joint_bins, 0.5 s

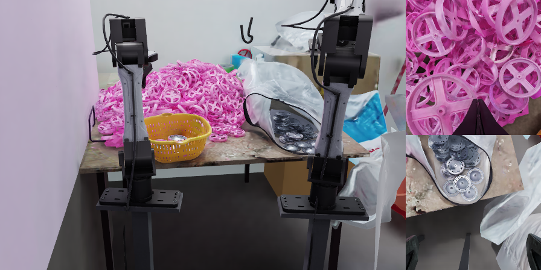R joints -14 78 99 -85 -6 -12, 274 -280 306, 44 -1 -90, -1 -100 1, 98. L joints 16 118 112 -57 17 38, 496 317 176, 49 -17 -86, -43 -90 -7, 1. Camera -869 18 554, 92 6 -38, 6 -100 1

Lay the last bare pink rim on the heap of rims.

128 128 128 128 128 128 255 136 160 147 144 131 135 0
